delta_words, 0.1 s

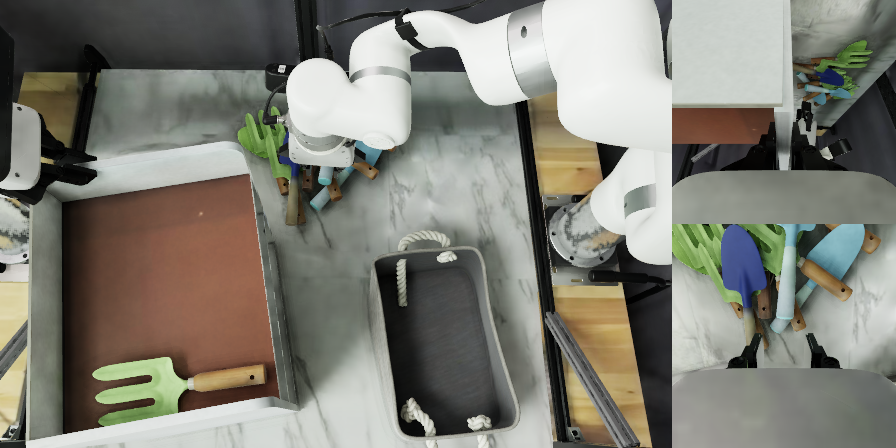R -24 847 412, -1 99 12, 100 2 -8, 40. L -315 612 295, 63 77 11, -17 0 99, 11. Camera 1007, 0 94 34, 100 0 0

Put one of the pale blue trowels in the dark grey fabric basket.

R left 2 down 26 away 4 cw 4 tipright 1 open 1 L right 0 tipaway 0 close 11
